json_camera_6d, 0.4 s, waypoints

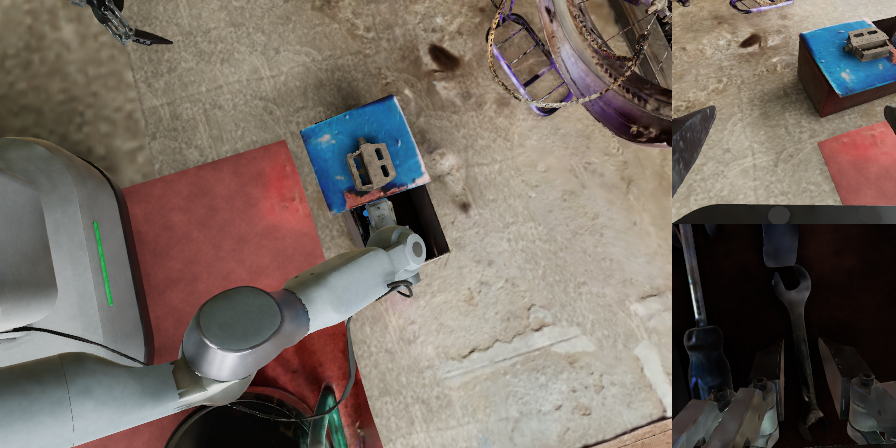R 124 26 1107, 9 -8 99, 94 -31 -11, 24. L -265 -344 793, 83 9 55, 2 98 -18, 101. Camera 1110, 0 -17 -98
{"right": {"position": [0.124, 0.026, 1.107], "rotation": [-0.318, -0.947, -0.044, 0.943, -0.312, -0.112], "gripper": 0.024}, "left": {"position": [-0.265, -0.344, 0.793], "rotation": [0.561, -0.156, -0.813, 0.016, 0.984, -0.177], "gripper": 0.101}}

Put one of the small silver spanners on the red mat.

{"right": {"position": [0.124, 0.027, 1.109], "rotation": [-0.320, -0.946, -0.041, 0.942, -0.314, -0.115], "gripper": 0.024}, "left": {"position": [-0.265, -0.344, 0.793], "rotation": [0.561, -0.156, -0.813, 0.016, 0.984, -0.177], "gripper": 0.101}}
